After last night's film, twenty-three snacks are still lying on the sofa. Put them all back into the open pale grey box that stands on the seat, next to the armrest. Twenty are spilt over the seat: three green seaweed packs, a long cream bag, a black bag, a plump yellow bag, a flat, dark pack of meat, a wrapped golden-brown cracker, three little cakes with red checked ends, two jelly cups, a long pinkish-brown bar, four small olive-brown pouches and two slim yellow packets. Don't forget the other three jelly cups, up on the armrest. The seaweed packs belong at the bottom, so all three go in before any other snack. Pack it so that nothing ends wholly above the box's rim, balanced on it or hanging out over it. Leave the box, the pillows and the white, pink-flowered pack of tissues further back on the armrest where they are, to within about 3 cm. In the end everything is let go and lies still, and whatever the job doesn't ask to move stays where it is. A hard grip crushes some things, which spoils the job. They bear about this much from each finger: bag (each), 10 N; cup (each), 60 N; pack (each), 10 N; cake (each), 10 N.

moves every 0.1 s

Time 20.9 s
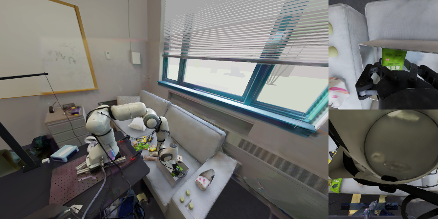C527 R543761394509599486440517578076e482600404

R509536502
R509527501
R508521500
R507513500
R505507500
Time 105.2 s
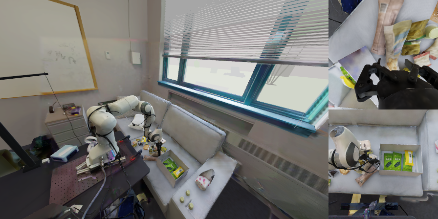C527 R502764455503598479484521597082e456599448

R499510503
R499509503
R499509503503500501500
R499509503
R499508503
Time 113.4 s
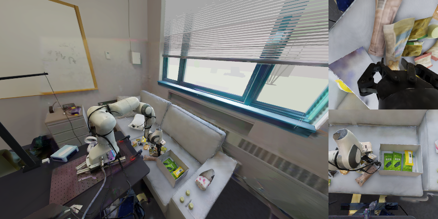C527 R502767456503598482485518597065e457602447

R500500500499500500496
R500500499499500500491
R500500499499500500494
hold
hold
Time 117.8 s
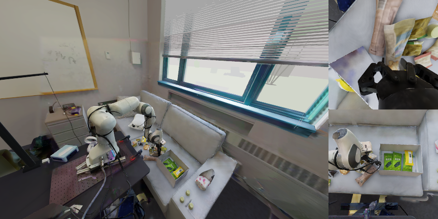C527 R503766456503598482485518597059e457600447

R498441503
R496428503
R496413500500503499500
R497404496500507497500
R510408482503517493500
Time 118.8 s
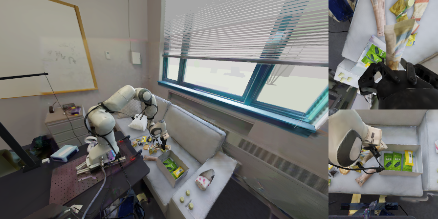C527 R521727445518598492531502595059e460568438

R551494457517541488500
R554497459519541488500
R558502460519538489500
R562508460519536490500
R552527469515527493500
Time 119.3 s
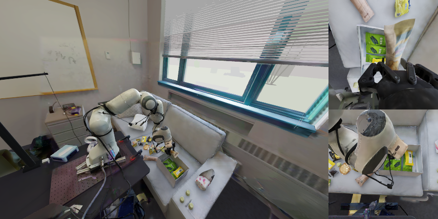C527 R541726427530595502568477570059e474572419

R541544478511520495500
R525557492506512497500
R514563503503506497500
R508559509502503498500
R507553509501502498500
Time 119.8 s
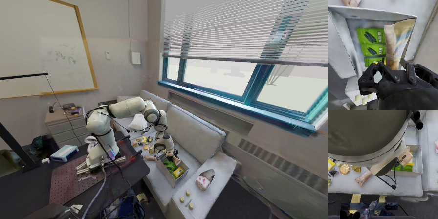C527 R546743422532595505575472559059e481589410

R509543507501502498500
R511535505501502497500
R510526505
R509520504
R508512504
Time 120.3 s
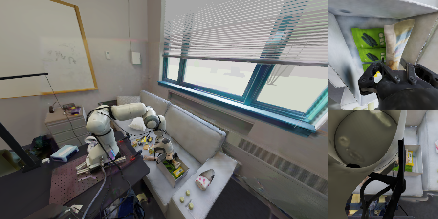C527 R547755422533594505576470558059e481601410

R507507504
R506503504
R505501504
R504501504
R503501504
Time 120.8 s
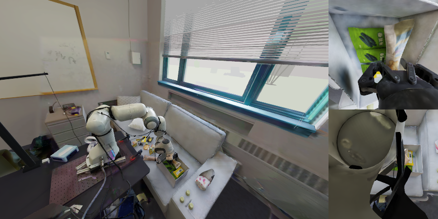C527 R548756422534594505576469558059e481603410

R502501503
R501502502
hold
R501501498
R501500497
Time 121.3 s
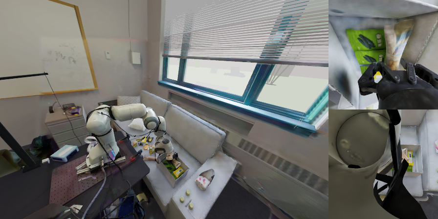C527 R548756424535594505576469557059e480604411

R501499497
hold
hold
hold
R499499501500500501508
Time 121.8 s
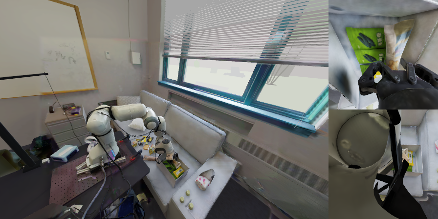C527 R549756423535594505576469558060e480603411

R499499501500500501508
R499492500500500501505
R499485500
R499470500
R498457499
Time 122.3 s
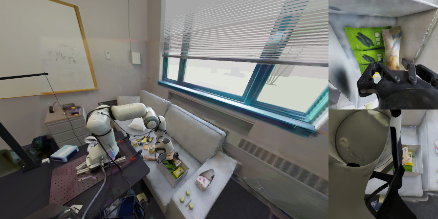C527 R550754424536593505575468558066e480601411

R495442503497495503516
R492433507495491504516
R487436516491480508514
R482443524487471512505
R479455527485465515500
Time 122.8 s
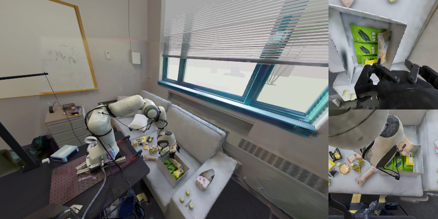C527 R552735430531595504564476573082e478584417

R479465527485462516500
R480472525486460516500
R482477522487459516500
R485479521489459516500
R489479523491458516500
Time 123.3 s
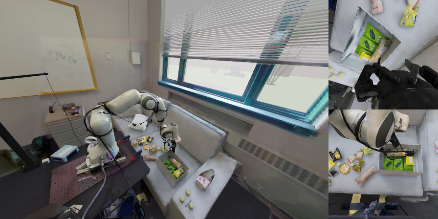C527 R548726441514599499529497596082e473573423

R492478527493458516500
R492478532495458516500
R492478535497461516500
R492478536499464515500
R494481529500472513500
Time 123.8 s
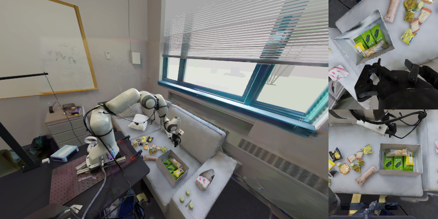C527 R545718453498600492478507597082e472570423

R495484523501479510500
R497490513501487507500
R497494507502492505500
R497497503502494504500
R496499502502496504500
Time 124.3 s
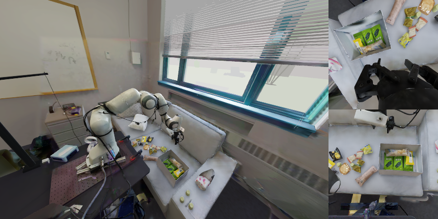C527 R545716457494599491466507594082e472570423

R496499502502496504500
R496499503502496504500
R498499502502497503500
R499499501
hold
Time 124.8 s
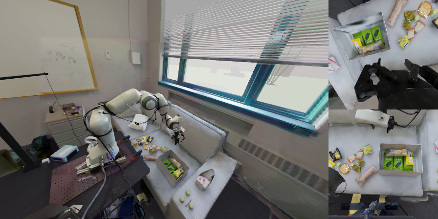C527 R545715457492599493463504593082e473570422

hold
hold
hold
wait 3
R492503498500502499500
R484506496
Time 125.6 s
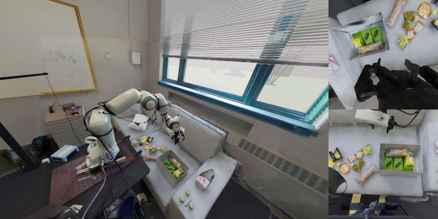C527 R544716457491599493463503593082e473570422

R467512491501506498500
R454515487502509497500
R437518482503514496500
R424517478504518495500
R416515474504521495500
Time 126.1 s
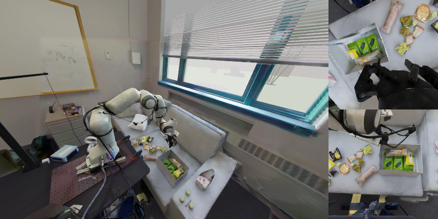C527 R530725455492600496471501596082e472569422

R413513471504524495500
R413512469504524495500
R414512470505525495500
R417515471505523495500
R421520472505522496500
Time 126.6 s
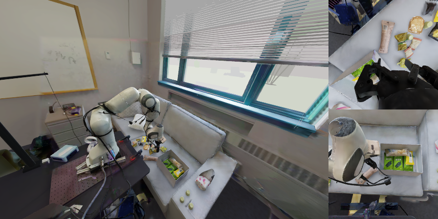C527 R495735446497600504498496600082e471569425

R438532477504517496500
R454542481503513497500
R475545488502509497500
R488545493501507497500
R499537498501506497500
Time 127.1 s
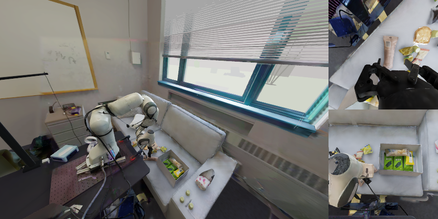C527 R479749441498600506508494600082e474582426

R505529501501505497500
R507517501501505497500
R506508501501504497500
R505502500501504497500
R504499499501504497500
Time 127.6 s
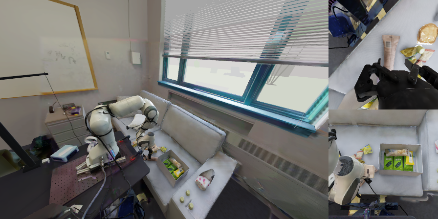C527 R479756442498600507509493599082e474589426

R503499498500504498500
R503499497500504498500
R502499497500503498500
R501499498
R499499498
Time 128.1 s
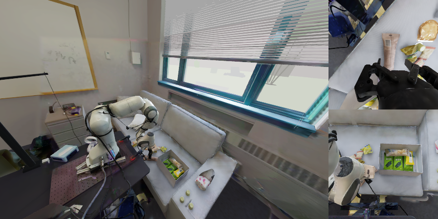C527 R481755441501600507512493599082e474590426

R498499499
R498499499
R499498499
R499498499
hold
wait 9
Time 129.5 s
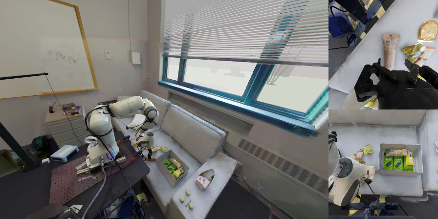C527 R480755441501600507512493599082e474590426

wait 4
R500504500
R500507501
R500508501
R500511501
R500514501
R500517501
R501519502
R502520502
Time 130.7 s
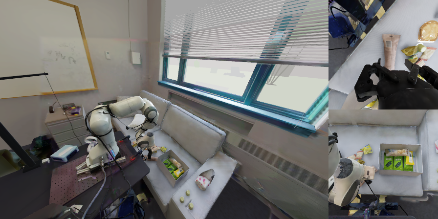C527 R480756441501600507512493599082e474591426

R502520503
R502521503
R502521503
R502522503
R502521503
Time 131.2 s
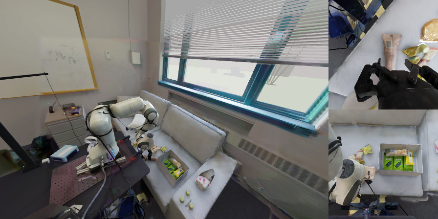C527 R480760441501600507513493599082e474594426

R502521503
R501521502
R501522502
R501521502
R502521502
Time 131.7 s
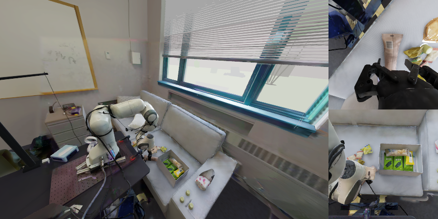C527 R480763441501600507513493599082e474597426

R502521502
R502521502
R501521502
R501520502
R501519501
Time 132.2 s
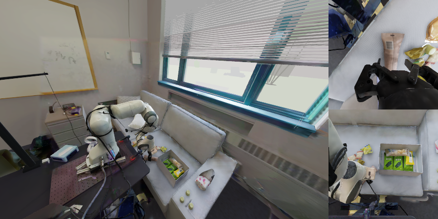C527 R480766442501600507513493599082e474601426

R501516501
R501514501
R501512500
R501511500
R501511500
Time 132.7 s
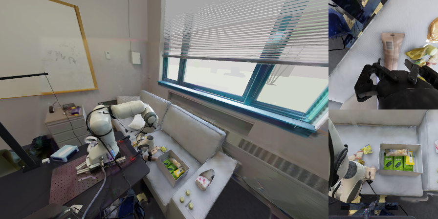C527 R480768442501600507513492599082e474602426

R501510500
R501508499
R501505499
R500502499
hold
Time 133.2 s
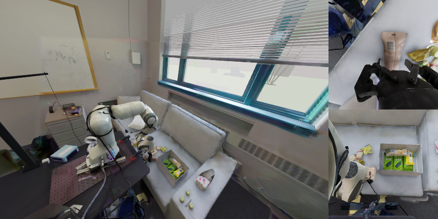C527 R480771442501600507512493599082e473605427

R500498500
R500498500
R500498500
R500498500
R500498500
R500498500
R500498500
R500498500
R500498500
R500498500
R500498500
R500498500
R499498499
R499498499
R498499499
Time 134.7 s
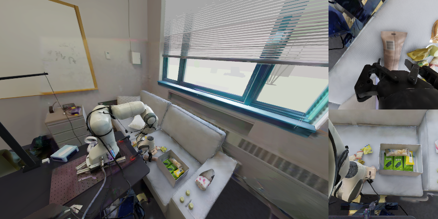C527 R481770442501600507512493599082e473604427

R498499499500500501460
R499499499500500501460
R499499499500500501460
R500499500500501500460
R500500500500501500463
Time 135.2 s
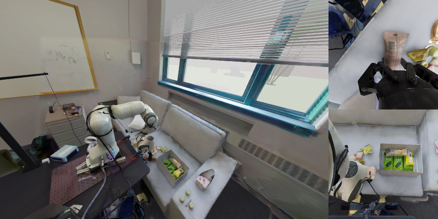C527 R480770442500600507511493599059e473604427

R500501500500501500466
R500501500500501500466
R500501500500501500466
hold
R500494501
R501487502
R502474502
R502462503
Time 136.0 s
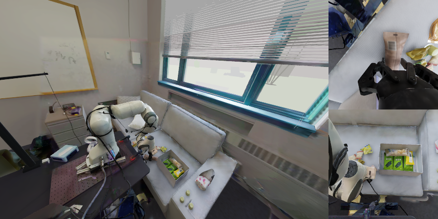C527 R480768442500600507511493599059e473602427

R503447504
R502436504
R502423504
R500413504500503502490
R509410496499509505490
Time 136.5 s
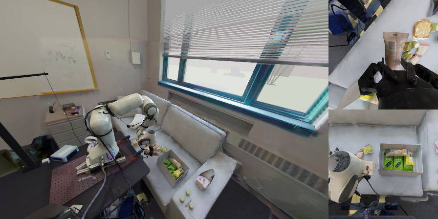C527 R484747444501600507512493599059e473581426

R518410488498514508490
R537431472496521511490
R551452460495525512490
R561473451493528513490
R567489449492530513490
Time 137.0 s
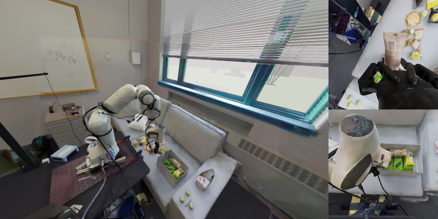C527 R499725430487599502537503593059e471558415

R571500452491531512490
R573505457491531512490
R575508460490530511490
R577512461489528510490
R575520463490524508490
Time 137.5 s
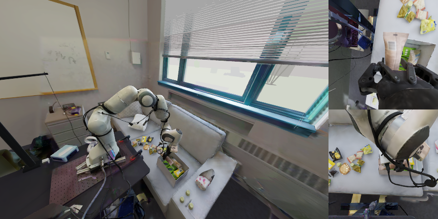C527 R522721409471596497566522572059e475563409

R573527465490521507490
R558545475493515505490
R546560484495509503490
R530570496497505501490
R519573504498502500490
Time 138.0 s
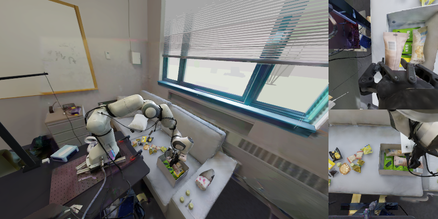C527 R537733397464593495574532559059e481582405

R514566509
R512558511
R513547512
R512540511
R512531511502502498490
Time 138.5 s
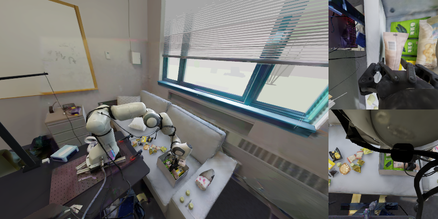C527 R538750396463593493574533559059e482600404

R511526511502502498490
R509518511502502499490
R508513512502502499490
R507510512502502499490
R506508512502502499490
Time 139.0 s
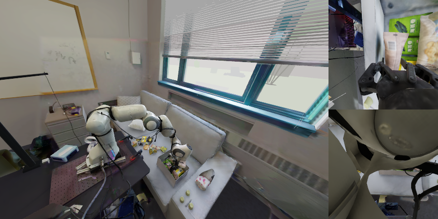C527 R539754396464593493574533559059e482605404

R505508511
R505508511
R504507509
R503506506
R502503503
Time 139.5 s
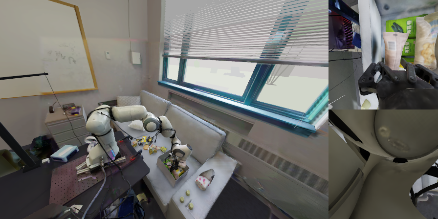C527 R540755399464593495575532558059e482607403

hold
hold
hold
hold
hold
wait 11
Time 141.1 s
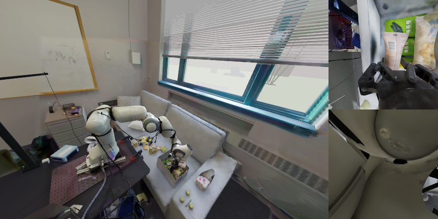C527 R541756399465593495575531558059e481608403

R499499500500500500514
R499499500500500500508
R499491500500500500508
R500484500
R500470500
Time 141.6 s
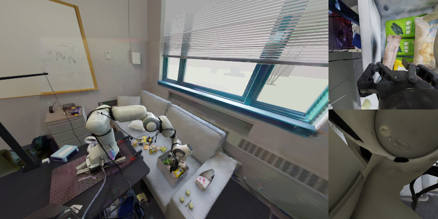C527 R541754399464593496576532557066e482605403

R500459501
R497447507501494499516
R493438512503489498516
R487442523506478496513
R482450531508469494505
